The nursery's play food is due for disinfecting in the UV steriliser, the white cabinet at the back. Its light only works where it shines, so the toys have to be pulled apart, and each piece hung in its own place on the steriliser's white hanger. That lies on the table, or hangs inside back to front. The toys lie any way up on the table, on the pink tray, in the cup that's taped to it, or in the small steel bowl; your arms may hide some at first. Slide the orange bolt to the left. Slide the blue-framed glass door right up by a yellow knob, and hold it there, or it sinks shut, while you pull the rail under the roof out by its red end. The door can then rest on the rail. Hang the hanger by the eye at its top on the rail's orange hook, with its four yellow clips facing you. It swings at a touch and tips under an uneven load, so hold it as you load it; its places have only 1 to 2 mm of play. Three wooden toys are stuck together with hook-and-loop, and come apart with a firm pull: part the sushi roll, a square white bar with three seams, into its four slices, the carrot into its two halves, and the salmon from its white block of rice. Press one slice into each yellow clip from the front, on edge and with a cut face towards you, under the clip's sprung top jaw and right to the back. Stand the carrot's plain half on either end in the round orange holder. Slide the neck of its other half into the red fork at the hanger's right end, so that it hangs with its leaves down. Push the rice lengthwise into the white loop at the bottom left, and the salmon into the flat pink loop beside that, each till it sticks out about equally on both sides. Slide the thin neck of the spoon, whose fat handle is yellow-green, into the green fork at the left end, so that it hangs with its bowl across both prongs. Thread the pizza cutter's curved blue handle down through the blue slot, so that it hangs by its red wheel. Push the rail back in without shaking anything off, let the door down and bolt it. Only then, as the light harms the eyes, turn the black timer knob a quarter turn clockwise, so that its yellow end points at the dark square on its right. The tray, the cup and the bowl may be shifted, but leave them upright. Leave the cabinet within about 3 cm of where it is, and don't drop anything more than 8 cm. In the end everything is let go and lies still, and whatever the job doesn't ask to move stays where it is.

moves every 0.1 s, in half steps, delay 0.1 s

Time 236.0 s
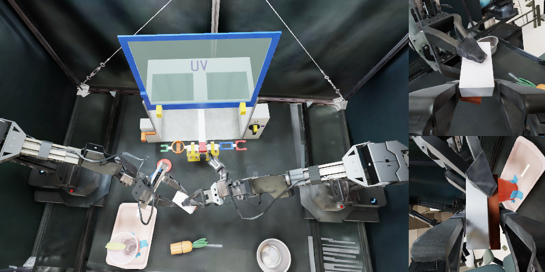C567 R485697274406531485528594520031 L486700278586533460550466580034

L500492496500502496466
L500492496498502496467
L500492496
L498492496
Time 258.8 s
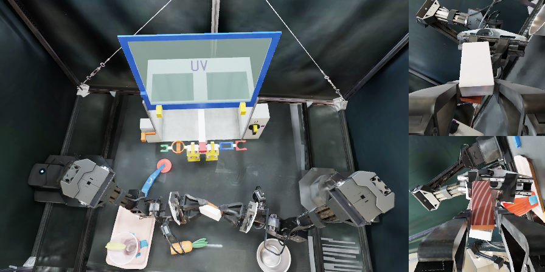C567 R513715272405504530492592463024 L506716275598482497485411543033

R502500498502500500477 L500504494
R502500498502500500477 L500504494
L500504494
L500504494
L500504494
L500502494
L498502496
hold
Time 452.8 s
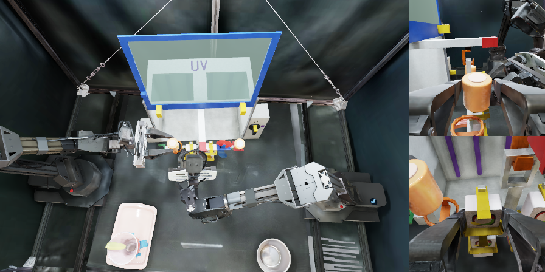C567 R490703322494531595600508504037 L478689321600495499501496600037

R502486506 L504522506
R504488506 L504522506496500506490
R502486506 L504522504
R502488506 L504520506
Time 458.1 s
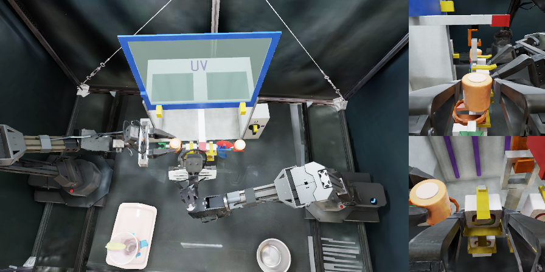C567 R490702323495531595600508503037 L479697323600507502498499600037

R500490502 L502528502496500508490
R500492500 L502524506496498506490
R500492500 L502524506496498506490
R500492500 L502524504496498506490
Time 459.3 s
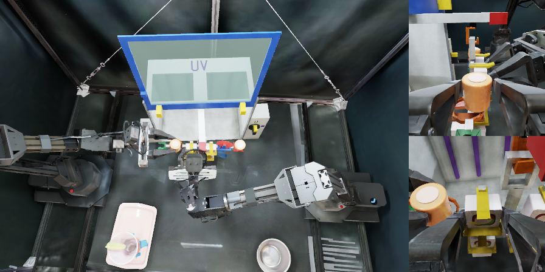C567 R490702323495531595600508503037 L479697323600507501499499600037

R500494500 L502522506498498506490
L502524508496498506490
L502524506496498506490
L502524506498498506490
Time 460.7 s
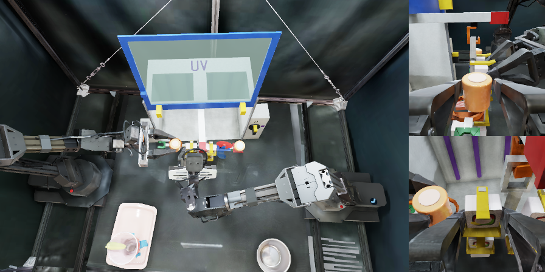C567 R490701323494531595600509503037 L479697323600508500500499600037

L507502516498506502490
L507498516
L507500516500504502490
L506510510
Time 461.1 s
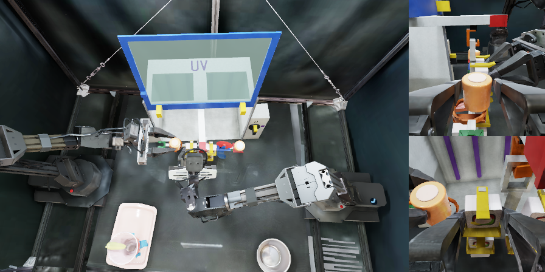C567 R490701323494531595600509503037 L479696324600508497503498600037

L506518510
L506522510
L504526510
L505526512
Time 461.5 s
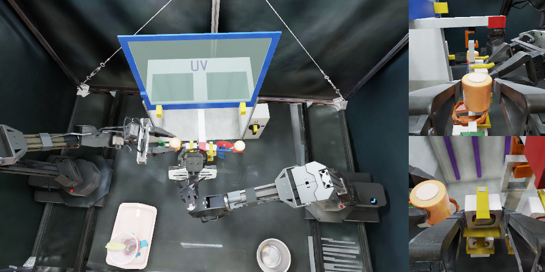C567 R490701323494531595600509503037 L479696324600507495505497600037

L504524510
L502524510496498504490
L502522510
L502522510496498504490
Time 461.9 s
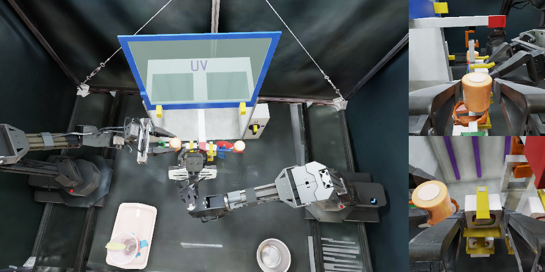C567 R490701323494531595600509503037 L479696324600506495505497600037

L502524510496498504490
L502524510496498504490
L502522510496496504490
L502524508496496506490
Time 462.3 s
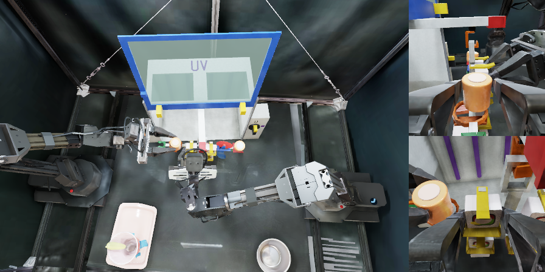C567 R490701323494531595600509503037 L479696324600506495505497600037

L502524508496498506490
L502524506496498506490
L502522506496500506490
L502522506496498506490
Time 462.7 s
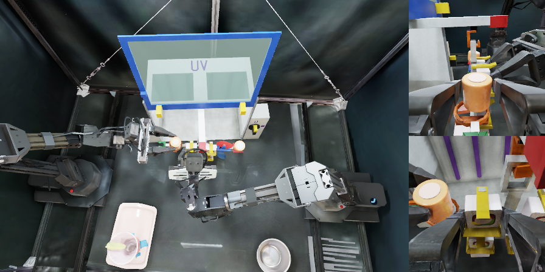C567 R490701323494531595600509503037 L479696324600506496505497600037

L502520506496498504490
L502520508496498504490
L502520506
L502520506
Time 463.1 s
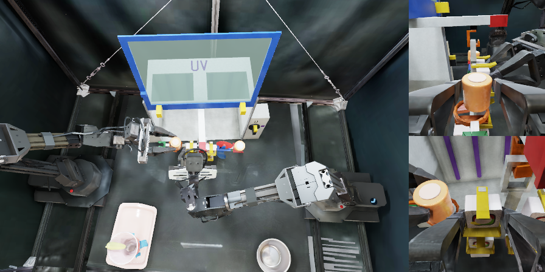C567 R490701323494531595600509503037 L479696324600506496505497600037

L502520508496498504490
L502522508496498506490
L502520508496498504490
L502520508
L502520508496498504490
L502522508496498504490
L502520508496498504490
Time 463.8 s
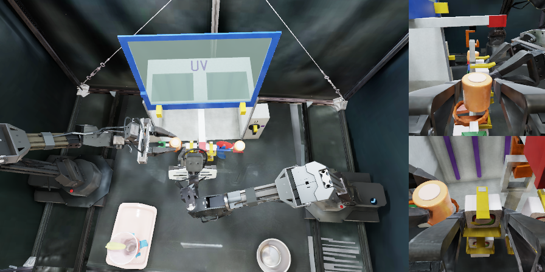C567 R490701323494531595600509503037 L479696324600506495505497600037

L502522508496498506490
L502522508496498506490
L502522508496498506490
L502522508496498504490
L500520510496496504490
L502520510496496504490
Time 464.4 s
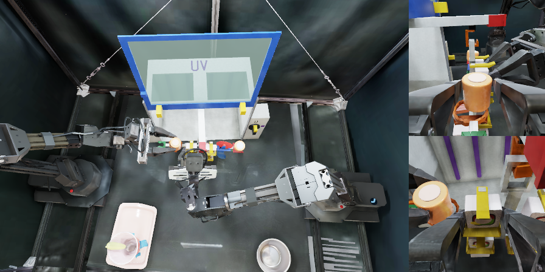C567 R490701323494531595600509503037 L479696324600506495505497600037

L502522508496498506490
L502522506496498506490
L502522506496498506490
L502520508496498504490
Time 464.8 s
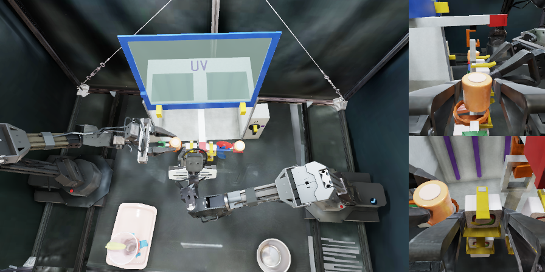C567 R490701323494531595600509503037 L479697324600507496505497600037

L502520506
L502518506
L502520506496498504490
L502520506496498504490
L502520506496496506490
L500518508498494506490
L500516506498492508490
L500516506498490510490
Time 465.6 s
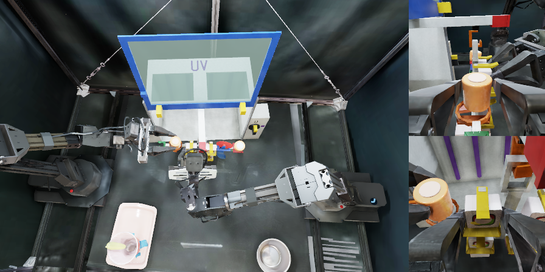C567 R490701323494531595600509503037 L479696325600507498502497600037

L502518504498492508490
L502520504498494508490
L502524506496496506490
L502528508496498506490
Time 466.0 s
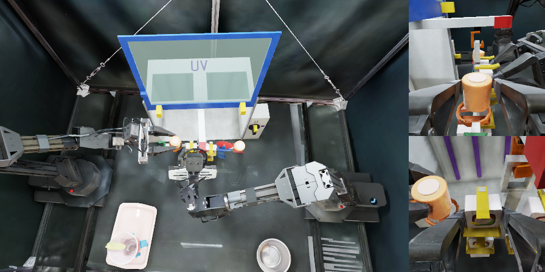C567 R490701323494531595600509503037 L479695325600509502499497600037

L500536508496498508490
L500540508496498510490
L500544508496498510490
L500546508497498512490
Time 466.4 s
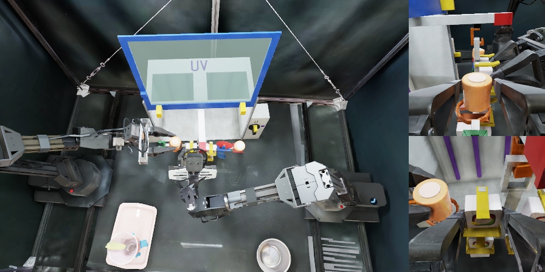C567 R490701323494531595600509503037 L479697325599510501499497600037

L500538508496498510490
L500540508496498510490
L498544506497498512490
L498548506497498512490
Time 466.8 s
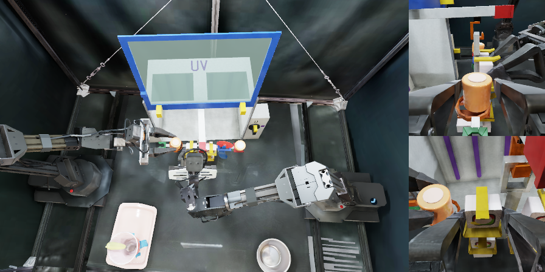C567 R490701323495531595600509503037 L479699325599512501499497600037

L498548508497496512490
L498548506497496512490
L498544504497498512490
L498536502496500510490
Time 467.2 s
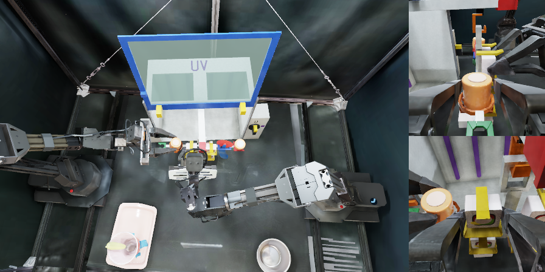C567 R490701323494531595600509503037 L479702326599514503498497600037

L500530502496500508490
L500530502496500508490
L500530504496498508490
L500528502496498508490
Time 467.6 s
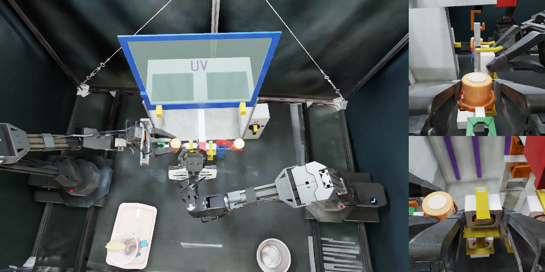C567 R490701323494531595600509503037 L478702326599515502498496600037

L500528502496498508490
L502526502496500506490
L500526502496500506490
L500526502496500506490
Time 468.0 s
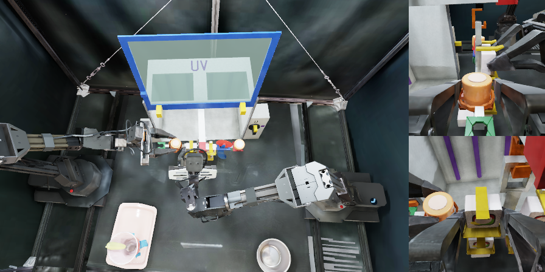C567 R490701323494531595600509503037 L478702326599515503498496600037

L500526502496500506490
L500524504496498506490
L500524502496500506490
L500524504496498506490
L500524504496498506490
L500524504496498506490
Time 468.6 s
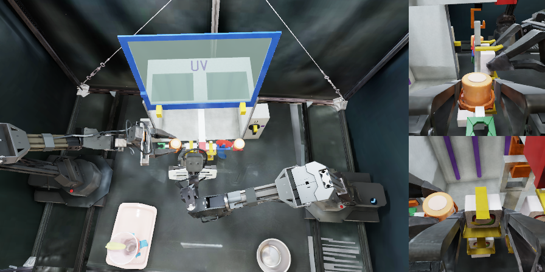C567 R490701323494531595600509503037 L478703326599515503498496600037

L500524504496498506490
L500524504496498506490
L500526504496500506490
L500524502496500506490
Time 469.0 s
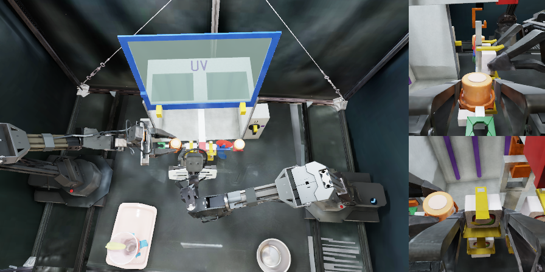C567 R490701323494531595600509503037 L478703326599516503498496600037

L500524502496500506490
L500524502496498506490
L500524504496498506490
L500522504496498504490
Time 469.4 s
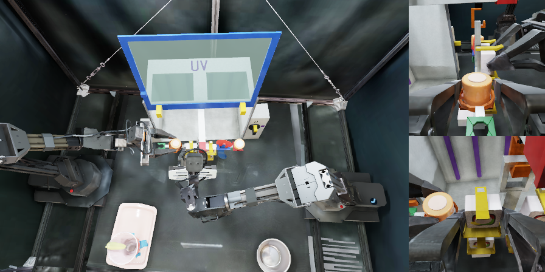C567 R490701323494531595600509503037 L478703326599516503498496600037

L500522502496500504490
L502524502496500506490
L502524502496500506490
L500526502496500506490
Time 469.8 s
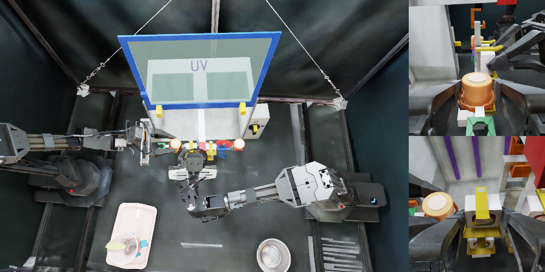C567 R490701323494531595600509503037 L478703325599515502498496600037

L502522504496498506490
L502524504496498506490
L500526504496500506490
L502524504496500506490
L502522504496500506490
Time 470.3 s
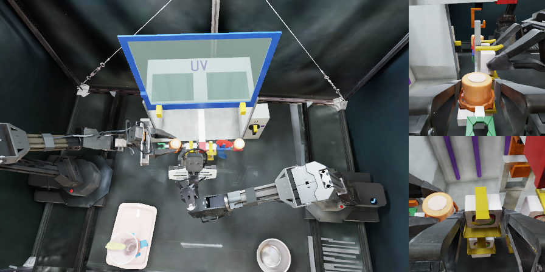C567 R490701323494531595600509503037 L478703325599516502498496600037

L502522504496498506490
L502524504496498506490
L502524504496498506490
L502522504
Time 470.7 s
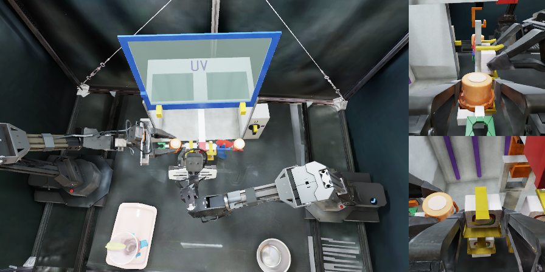C567 R490701323494531595600509503037 L478703326599516503498497600037

L502524502496500506490
L500524502496500506514
L500524502498500506514
L502520502498500504512
L502522502
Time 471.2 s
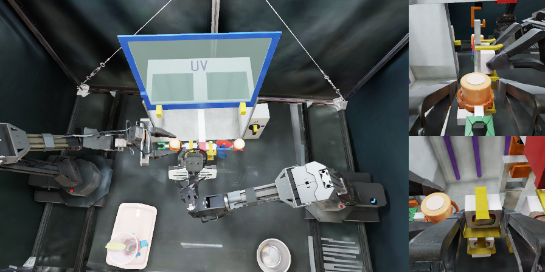C567 R490701323494531595600509503037 L478703325599516502498497600049

L500520504496498504500
L496518504496498506500
L478508503496498506500
L462496502496498506500
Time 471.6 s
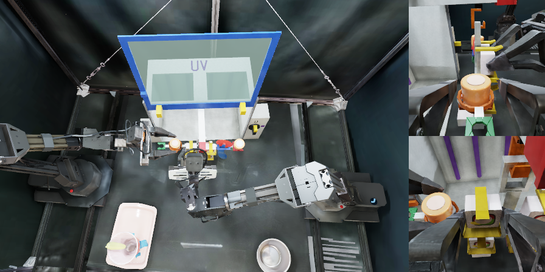C567 R490701323494531595600509503037 L477702325599515502499497600049

L456490492498496508500
L455492480500494510500
L466500454499496516491
L475506433497498520491
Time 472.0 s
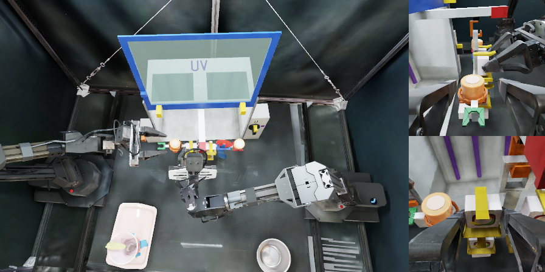C567 R490701323494531595600509503037 L469696322598517505496495600046

L480514423493500524494
L480516421487500529500
L480524423482502537500
L482520423480504539500
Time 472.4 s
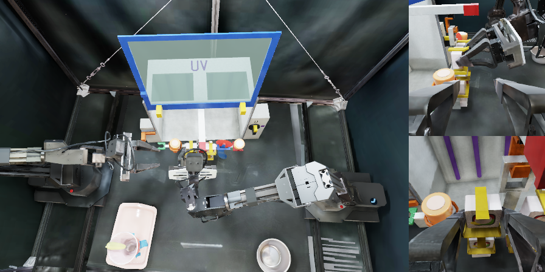C567 R490701323494531595600509503037 L465695307595530502498500600041

L482518427482504543500
L483518431486506547500
L483520437490506551500
L483522441490506551500
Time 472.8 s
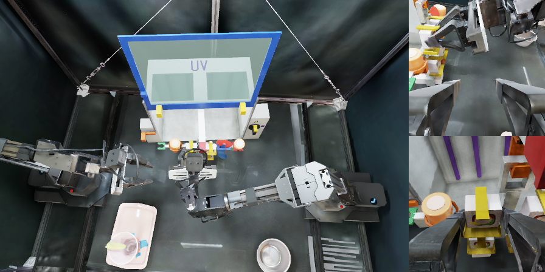C567 R490701323495531595600509503037 L460696295586551495500511599041

L483526443493506552500
L485526445497506552500
L486526449499504552500
L486526449501506552500
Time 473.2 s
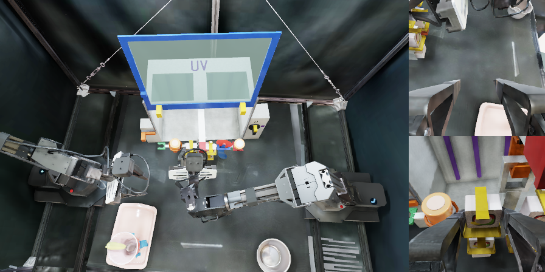C567 R490701323495531595600509503037 L456698286568572490498516599041

L484526453503506552500
L484526453503506552500
L484528455505506552500
L486528453505506552500
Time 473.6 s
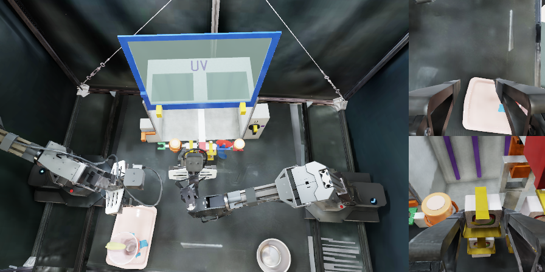C567 R490701323495531595600509503037 L451701278545588488496516599041

L484528455507506552500
L484528455507508552500
L482526455506508550500
L484526455506508550500
